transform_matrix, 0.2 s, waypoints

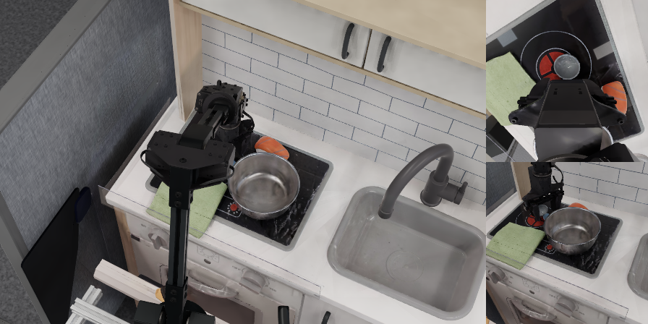R 337 102 102, 1 1 -100, 90 -44 1, 47. Camera -312 -254 1190, 49 25 -83, 47 -88 2
matrix: 0.438 0.899 0.012 0.337 0.899 -0.438 0.009 0.102 0.014 0.006 -1.000 0.102; gripper: 0.047

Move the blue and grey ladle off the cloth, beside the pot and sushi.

matrix: 0.439 0.898 -0.006 0.335 0.898 -0.439 -0.002 0.098 -0.004 -0.005 -1.000 0.092; gripper: 0.048
